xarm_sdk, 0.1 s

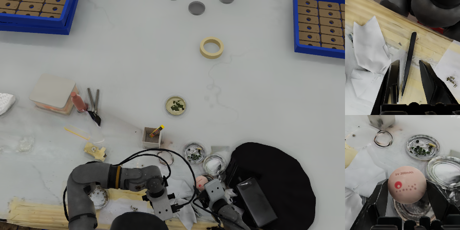R 241 -141 48, 67 48 -57, 57 -82 -2, 50. L 143 -17 62, -40 -22 -89, -42 91 -3, 26. Camera 39 -40 1030, 42 2 -91, 11 -99 2
right.set_servo_cartesian([240.9, -141.0, 47.7, -178.1, -55.6, 33.4])
right.set_gripper_position(519)
left.set_servo_cartesian([143.1, -17.2, 61.9, -177.8, -27.2, -156.2])
left.set_gripper_position(266)

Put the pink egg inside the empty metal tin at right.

right.set_servo_cartesian([241.2, -149.0, 46.0, -179.4, -54.6, 33.7])
right.set_gripper_position(458)
left.set_servo_cartesian([137.1, -17.3, 57.8, -178.6, -25.9, -159.5])
left.set_gripper_position(267)
